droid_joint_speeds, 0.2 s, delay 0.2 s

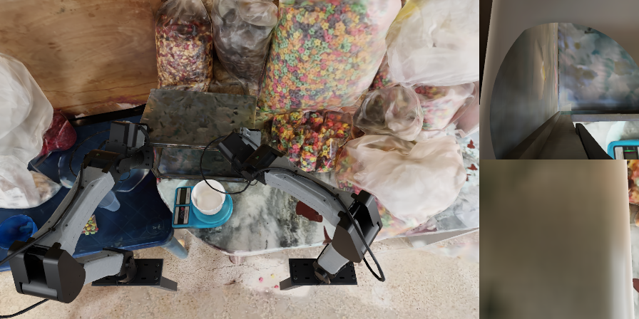R joints 49 96 82 -53 27 45, 312 -68 175, 57 -3 -82, -3 -100 1, 20. L joints -11 74 61 -43 -5 -6, 331 262 172, 56 -2 -83, -5 -100 -1, 21. Camera -96 -22 943, 47 -2 -88, 0 -100 2

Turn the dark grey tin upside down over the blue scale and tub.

[-0.05, -0.02, -0.01, -0.01, -0.04, -0.06, 1.00, -0.07, -0.01, -0.02, 0.02, -0.07, -0.08, 1.00]
